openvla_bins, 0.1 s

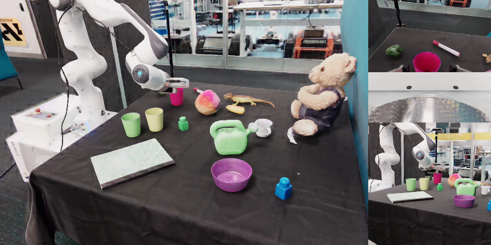R -57 -173 1238, 35 1 94, 93 5 -35, 80. Camera 538, -7 -88 -46

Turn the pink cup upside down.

128 129 131 131 129 129 255
